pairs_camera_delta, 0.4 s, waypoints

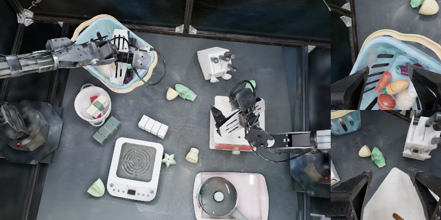R 164 -27 968, -48 -53 70, 84 -50 20, 57. L -93 -162 1015, 45 -7 89, -11 98 14, 57. Camera 1062, 1 -29 -96

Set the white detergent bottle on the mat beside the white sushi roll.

L: position x=-8 y=+3 z=+3 rotation rx=-3.0 ry=-3.6 rz=+5.2 grip=-25
